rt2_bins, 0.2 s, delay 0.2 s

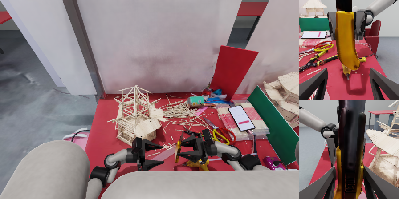R 324 -55 171, -1 100 -5, 100 1 0, 38. L 317 17 135, 2 -100 0, -100 -2 0, 59. Base. Camera 63 62 720, 70 0 -72, 0 -100 0

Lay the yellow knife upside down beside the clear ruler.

0 127 129 128 130 128 128 255 127 126 128 127 127 126 85 128 128 128
